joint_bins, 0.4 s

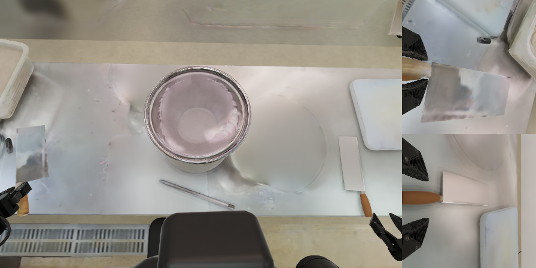R joints 65 -53 -19 -66 -69 -30 36, 158 -686 87, 82 -1 -57, -1 -100 1, 60. L joints 91 45 75 -124 97 35 17, 232 602 202, 52 24 -82, 42 -91 0, 31. Camera 130 21 1055, 33 -2 -94, 1 -100 3

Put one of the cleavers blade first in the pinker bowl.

128 128 128 128 128 128 128 162 131 126 167 87 188 143 184 0
